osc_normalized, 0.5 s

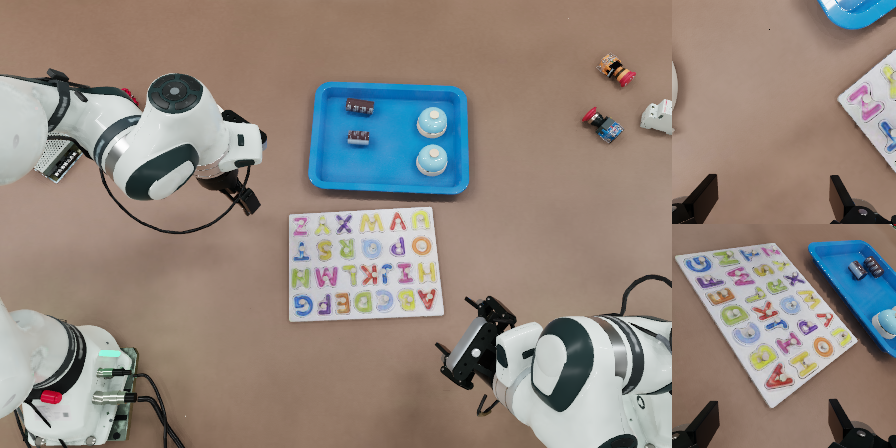R 62 -154 106, 58 35 -74, 77 -52 36, 90. L 297 254 106, 0 -1 -100, -60 -80 1, 90. Camera -110 23 1043, 35 3 -93, 1 -100 -3

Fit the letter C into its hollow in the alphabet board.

[0.000, 0.000, 0.000, 0.000, 0.000, 0.000, -1.00, -0.004, 0.000, -0.002, 0.000, 0.000, 0.000, -1.00]
